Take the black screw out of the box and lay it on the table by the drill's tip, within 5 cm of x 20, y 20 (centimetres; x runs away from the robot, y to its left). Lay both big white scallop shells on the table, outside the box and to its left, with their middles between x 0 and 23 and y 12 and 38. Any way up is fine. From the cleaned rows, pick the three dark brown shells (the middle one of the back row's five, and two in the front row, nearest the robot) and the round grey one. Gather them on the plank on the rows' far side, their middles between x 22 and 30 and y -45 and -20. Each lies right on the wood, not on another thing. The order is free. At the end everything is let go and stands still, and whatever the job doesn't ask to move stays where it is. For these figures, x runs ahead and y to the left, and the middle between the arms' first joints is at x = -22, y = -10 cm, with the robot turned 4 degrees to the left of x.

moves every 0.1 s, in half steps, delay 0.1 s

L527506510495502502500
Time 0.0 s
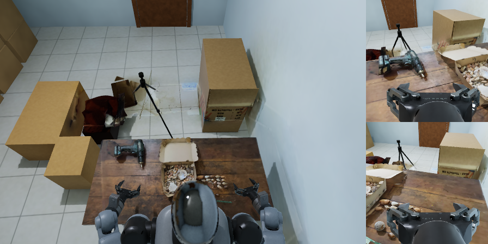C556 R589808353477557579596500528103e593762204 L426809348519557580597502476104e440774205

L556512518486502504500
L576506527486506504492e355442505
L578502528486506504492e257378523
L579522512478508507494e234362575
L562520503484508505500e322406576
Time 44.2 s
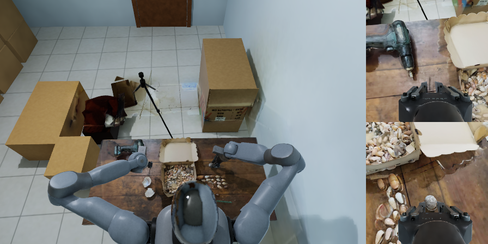C556 R552843389472596507526500597028e617705340 L444823379502596529600500491020e379711307

R501514507
R502514505
R501512507
R499508506
R498502504
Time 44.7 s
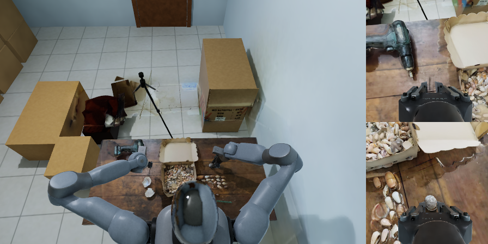C556 R552847390472596507526501597028e616707341 L444823379502596529600500491020e379711307

hold
hold
hold
R499498502502498501518
R499498502502498501518
R501470494500492500515
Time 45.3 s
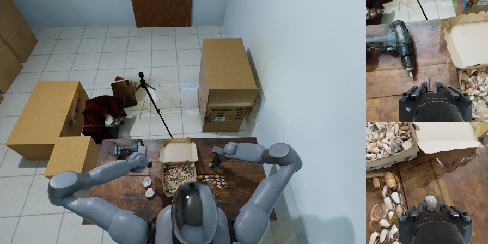C556 R552846390472596507525500597040e617706341 L444823379502596529600500491020e379711307

R503442490500484500505
R502448467503480499489
R501472442500480500489
R499488425497482501492e529492470
R500488453500488500500e526500476
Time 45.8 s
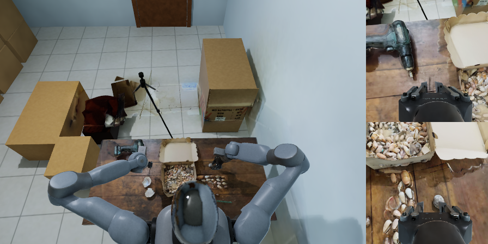C556 R552837381472596503510499600035e620700337 L444823379502596529600500491020e379711307

R496504464499492502491
R496516473499492502492
R501520473498494499494
R503518477
R501514480500496500500
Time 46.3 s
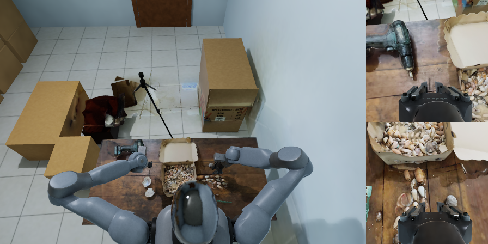C556 R552839374471596502505500600026e622701335 L444823379502596529600500491020e379711307

R502514483
R501512485
R502510488500498500500
R503510486
R502510488500496500500
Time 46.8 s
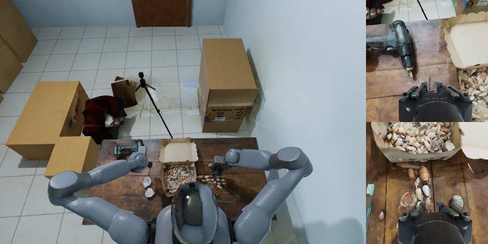C556 R552842371471596501503499600026e623702335 L444823379502596529600500491020e379711307

R501508489
R501504494
R502502496
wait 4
R500506500
R500512500
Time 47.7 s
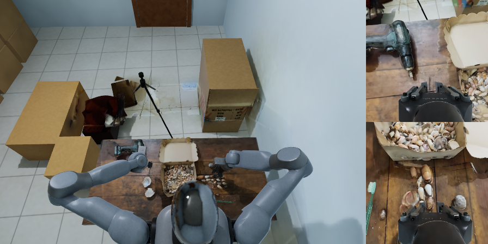C556 R552843370471596501501500600026e623703335 L444823379502596529600500491020e379711307

R500514500
R499514502
R498514504
R500514504
R498508504500500500474
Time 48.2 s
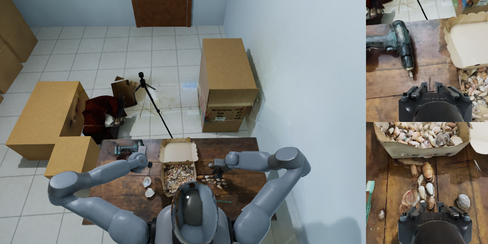C556 R552847370471596500501500600026e622705336 L444823379502596529600500491020e379711307

R498502504500500500474
R498498504500500500483
R498498504500500500484
R498498504500500500484
R498490504
R497480501
R499464502
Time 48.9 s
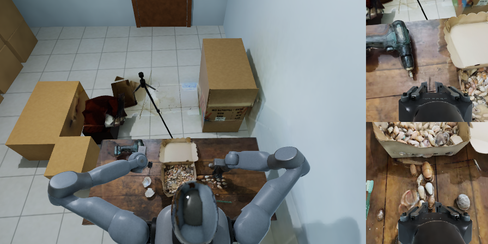C556 R552846370472596500501500600016e622705336 L444823379502596529600500491020e379711307

R500452500
R500468500e518490478
R501490498e513504489
hold
hold
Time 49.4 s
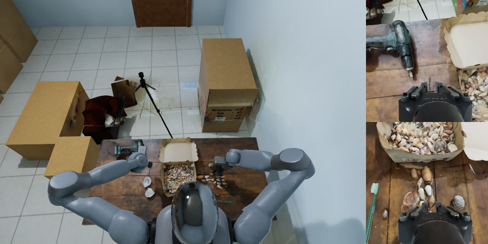C556 R552840370472596500501500600016e624702333 L444823379502596529600500491020e379711307

hold
R505480507
R509462514
R523470542
R535490557
R535500557
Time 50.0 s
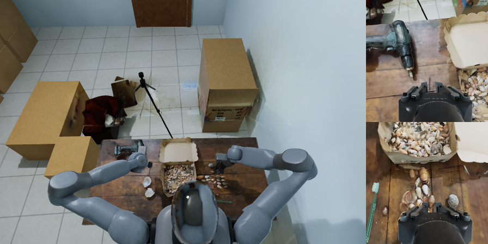C556 R555835376471596500501500600016e625700332 L444823379502596529600500491020e379711307

R535510554e499520506
R534518552e499526511
R532520551
R520512531
R508518515
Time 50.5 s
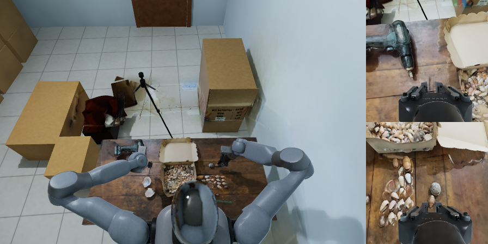C556 R563838387472596500501500600016e624704334 L444823379502596529600500491020e379711307

R503526508
R505530507
R504522509
R503518508
R501514507
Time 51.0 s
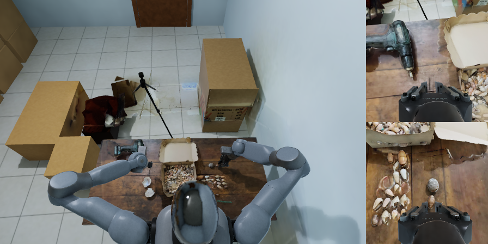C556 R564844388472596500501500600016e622707336 L444823379502596529600500491020e379711307

R501514507
R501512507
R499512506e502514501
R500510504e503514499
R501506503
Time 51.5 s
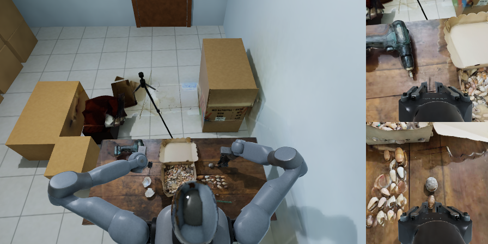C556 R563847389471596500501500600016e622709337 L444823379502596529600500491020e379711307

R504502502
hold
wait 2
R502500501500500500518
R502498501500500500518
R501474498500502500515
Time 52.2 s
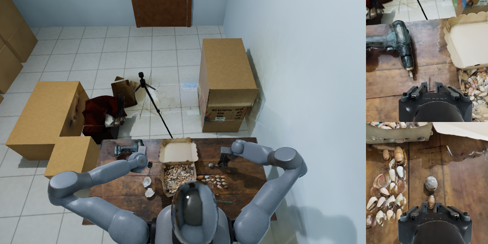C556 R564847389472596500501500600028e623709336 L444823379502596529600500491020e379711307

R500452496500502500505
R505448473
R512460447500504500500
R514474444e545492445
R509488439e544504446
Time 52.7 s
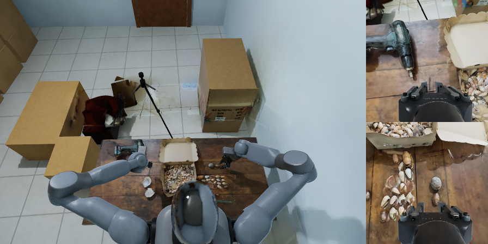C556 R566837383472596501504500600033e628704329 L444823379502596529600500491020e379711307

R510498433501502503500
R511502431
R514502431497502501495
R512500434500502500495
R513502437
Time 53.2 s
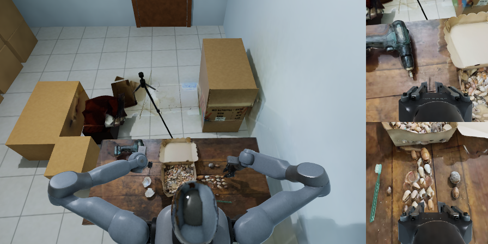C556 R571837367472596502506499600030e638706315 L444823379502596529600500491020e379711307

R504502457499502502500e521514459
R505500469e518516466
R505500469
R504502466
R503502472
